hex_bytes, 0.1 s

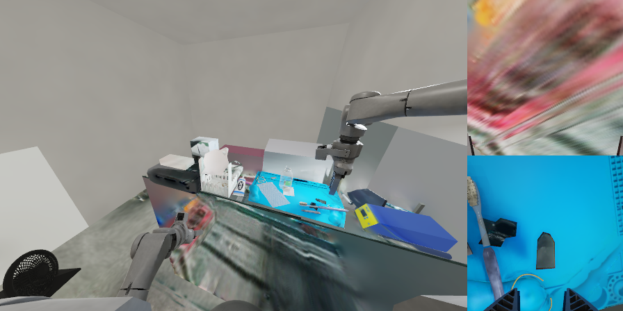R 453 392 493, 10 99 6, 55 -11 83, 36. L -236 694 501, -1 76 65, 100 0 1, 119. Base. Camera 490, 0 41 91, 100 0 0

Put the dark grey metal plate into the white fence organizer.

83A82B82582F8307ECB2980080080080080080001D800800800
